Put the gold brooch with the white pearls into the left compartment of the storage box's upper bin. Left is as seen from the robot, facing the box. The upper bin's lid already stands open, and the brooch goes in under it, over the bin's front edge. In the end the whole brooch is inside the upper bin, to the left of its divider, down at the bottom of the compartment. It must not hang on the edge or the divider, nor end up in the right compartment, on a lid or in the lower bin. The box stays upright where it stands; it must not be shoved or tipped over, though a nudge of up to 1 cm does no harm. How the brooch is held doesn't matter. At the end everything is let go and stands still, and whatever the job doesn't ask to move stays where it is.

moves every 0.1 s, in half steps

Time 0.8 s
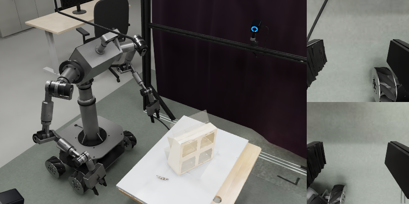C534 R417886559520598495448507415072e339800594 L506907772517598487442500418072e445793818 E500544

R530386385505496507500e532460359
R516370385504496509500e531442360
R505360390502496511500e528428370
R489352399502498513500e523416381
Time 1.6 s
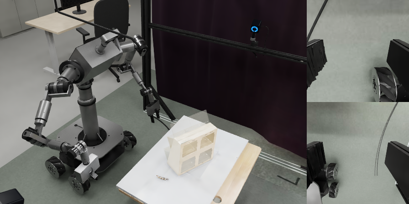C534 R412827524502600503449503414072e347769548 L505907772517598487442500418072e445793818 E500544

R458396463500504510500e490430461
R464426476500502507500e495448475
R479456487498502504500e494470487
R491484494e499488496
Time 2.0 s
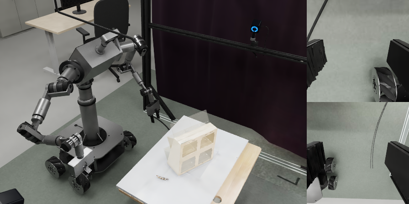C534 R406813520498600502448501414072e345759543 L505907772517598487442500418072e445793818 E500544

R495498496
R496500498
R496498498
R496500498
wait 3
B505501506
B510501511
B515502515
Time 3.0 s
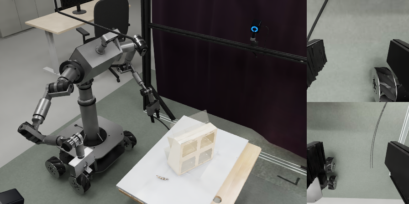C534 R408813520497600502449500414072e348759542 L506907773517598487443500418072e445793818 E500544

B519503518
B520503519
B520504519
B520504519
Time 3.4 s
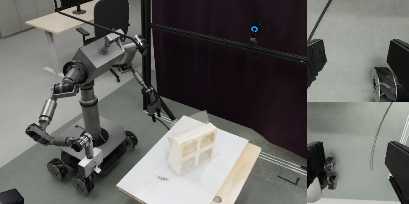C534 R420813520497600502452500412072e359759540 L509907776518598488446500416072e446793819 E500544

B520504519
B520503519
B520503519
B520503519
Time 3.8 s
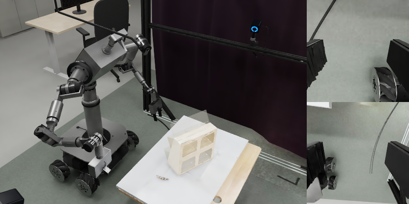C534 R433813520497600502455500411072e370759538 L511907779518598489449500414072e448793819 E500544

B520503519
B520504519
B520504519
B520504519
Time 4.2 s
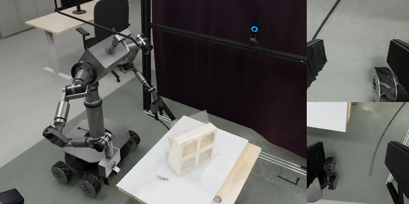C534 R445813521497600502458500409072e382759536 L514907783519598489452500412072e449793820 E500544

B520503519
B520503519
B520503519
B520503519
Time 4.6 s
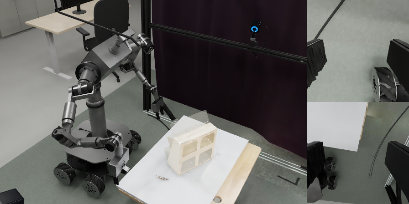C534 R457813522497600502462500408072e394759535 L517907786519598490455500411072e450793822 E500544

B520504519
B520504519
B520504519
B520503519
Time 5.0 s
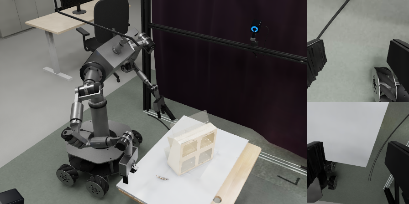C534 R470813523497600501465500406072e406759534 L519907790519598491459500409072e452793823 E500544

B520503519
B520503519
B520503519
B520503518
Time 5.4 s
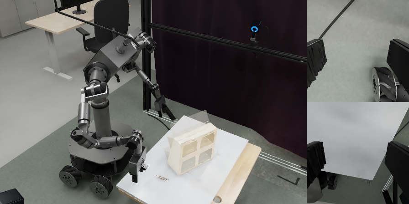C534 R482813525497600501469500405072e417759534 L522907793520598492462500408072e453793824 E500544

B520503519
B520503519
B520503519
B520503519
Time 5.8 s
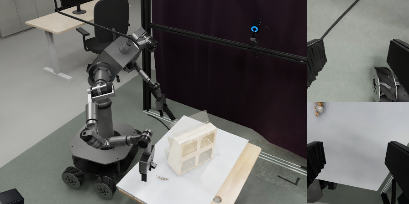C534 R494813528497600501472500404072e429759534 L524907797520598492465500406072e454793825 E500544

B520503519
B520503519
B515502513
B510502508
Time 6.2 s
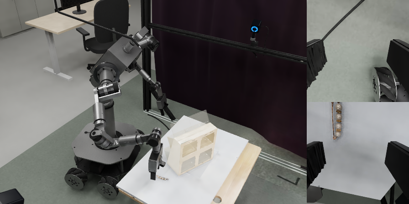C534 R505813530497600501475500403072e439759534 L526907801520598493468500405072e455793826 E500544

B506501504
hold
hold
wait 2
R519534507499508498500e512524511
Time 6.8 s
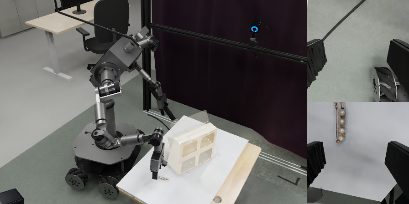C534 R507815531497600501474500403072e442760535 L526907801520598493469500405072e455793826 E500544

R555600523498520494500e530566537
R562608533498520494500e536570541
R530552524501508498500e519534521
R506508506
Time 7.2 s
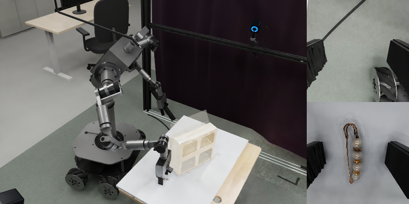C534 R516830535500600500465500406072e447769541 L526907801520598493469500405072e455793826 E500544

hold
hold
hold
R502502499500500500480
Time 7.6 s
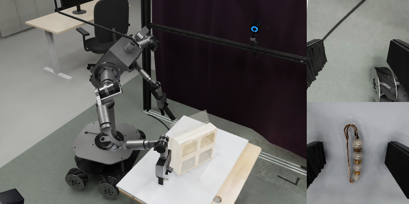C534 R516830535500600500464500407065e447769541 L526907801520598493469500405072e455793827 E500544

R502506499500500500480
R500506500500500500475
R500504500500500500479
R500502500500500500473
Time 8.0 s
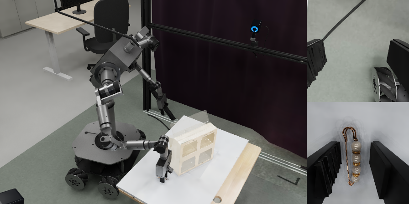C534 R516830535501600500464500407026e447769541 L526907801520598493469500405072e455793827 E500544

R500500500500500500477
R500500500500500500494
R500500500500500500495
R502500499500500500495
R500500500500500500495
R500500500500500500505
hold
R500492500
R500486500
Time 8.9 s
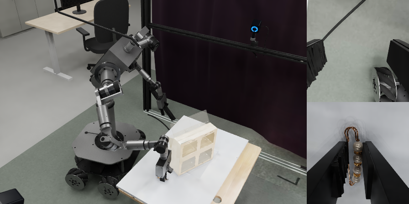C534 R516830535500600500464500407016e447769541 L526907801520598493469500405072e455793827 E500544

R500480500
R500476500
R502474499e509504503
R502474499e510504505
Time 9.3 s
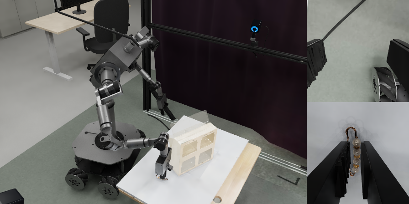C534 R516824535500600500464500407012e448769541 L526907801520598493469500405072e455793827 E500544

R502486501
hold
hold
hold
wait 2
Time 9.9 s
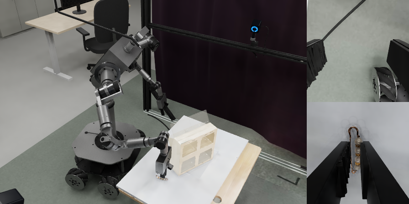C534 R516823535500600500464500407012e449769541 L526907801520598493469500405072e455793827 E500544

R500500500500500500540
R500500500500500500540
R500500500500500500534
R500500500500500500520
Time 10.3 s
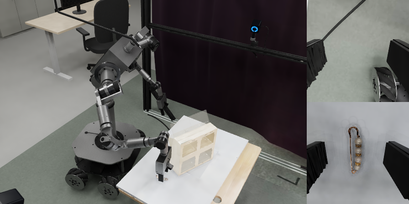C534 R516823535500600500464500407070e449769541 L526907801520598493469500405072e455793827 E500544

hold
hold
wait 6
R498512501e496504501
R494534500e486508502
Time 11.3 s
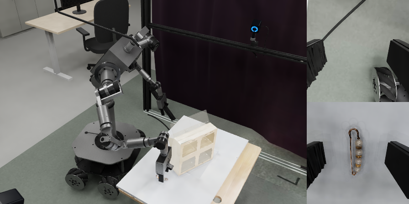C534 R516825535501600500464500407072e448769541 L526907801520598493469500405072e455793827 E500544

R491538499e484508503
R492518500e492504500
R496504501
hold
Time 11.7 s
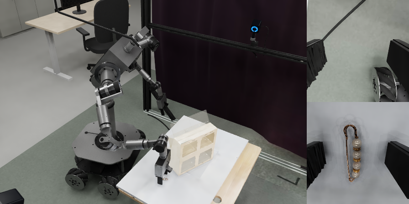C534 R515829535500600500464500407072e446770541 L526907801520598493469500405072e455793827 E500544

hold
hold
R502506499500502500480
R502510499500502500480
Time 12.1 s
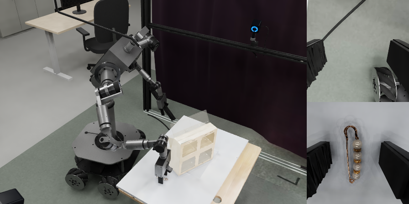C534 R515829535501600500464500407055e446770541 L526907801520598493469500405072e455793827 E500544

R502510499500500500475
R500508500500500500479
R500504500500500500473
R500502500500500500477
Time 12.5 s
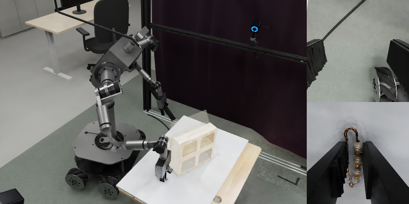C534 R516831535501600500464500407017e446771542 L526907801520598493469500405072e455793827 E500544

R500500500500500500494
R498500501500500500495
R500500500500500500495
R500500500500500500505
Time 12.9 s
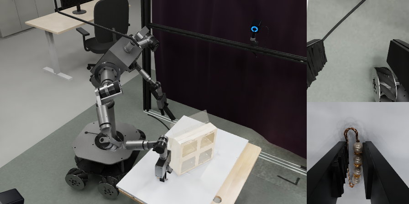C534 R516831535501600500464500407016e446771542 L526907801520598493469500405072e455793827 E500544

hold
R500494500
R500486500
R500480500
R500474500
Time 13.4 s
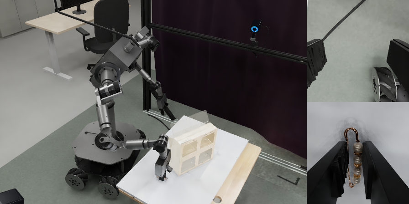C534 R515828535500600500464500407016e447770541 L526907801520598493469500405072e455793827 E500544

R500472500
R502472499
R502484499e507504504
Re506506505
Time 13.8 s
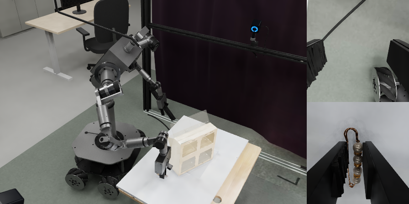C534 R515823534501600500463500407016e448769541 L526907801520598493469500405072e455793827 E500544

hold
hold
hold
R498494494498502501500e497496497
R490478480496508499500e488482487
